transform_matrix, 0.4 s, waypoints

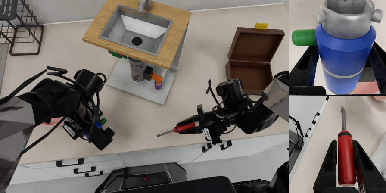R 235 -121 100, 0 92 -39, 84 21 50, 18. L 274 161 111, 4 -3 -100, -61 79 -5, 56. Camera 54 20 763, 41 -6 -91, -14 -99 0
right matrix: -0.539 0.842 0.000 0.235 0.327 0.209 0.922 -0.121 0.776 0.497 -0.388 0.100; gripper: 0.018
left matrix: -0.793 -0.608 0.039 0.274 -0.609 0.793 -0.029 0.161 -0.013 -0.046 -0.999 0.111; gripper: 0.056

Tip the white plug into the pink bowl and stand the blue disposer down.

right matrix: -0.052 0.995 -0.085 0.233 0.318 0.097 0.943 -0.138 0.947 0.022 -0.322 0.036; gripper: 0.003
left matrix: -0.428 -0.900 0.088 0.320 -0.903 0.430 0.001 0.264 -0.039 -0.079 -0.996 0.128; gripper: 0.044
